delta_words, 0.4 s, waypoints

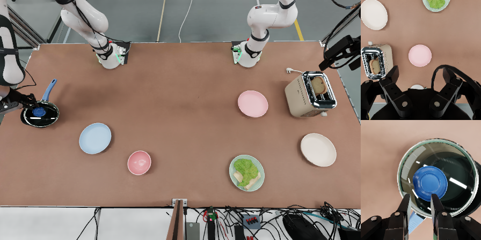R -854 764 359, -8 100 4, -88 -5 -47, 29. L 472 384 304, 0 100 -4, -100 -1 -2, 87. Camera 940, -1 94 33, 100 1 0

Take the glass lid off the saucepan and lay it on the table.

R right 7 down 2 near 14 tipaway 2 tipleft 19 open 59
